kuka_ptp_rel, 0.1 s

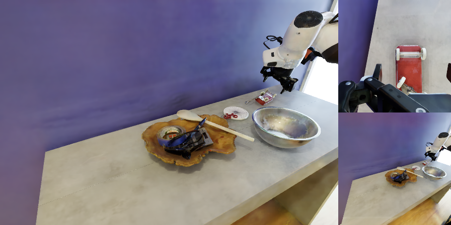R joints 5 29 -8 -124 -77 161 -20, 597 -44 81, 35 -37 -86, -94 -11 -33, 88. Camera 166 753 424, 74 -42 -52, -51 -86 -3

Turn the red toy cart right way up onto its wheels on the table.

PTP_REL {A1 0.01, A2 1.39, A3 -0.39, A4 1.14, A5 -0.66, A6 0.45, A7 0.67}
GRIP(78.2)
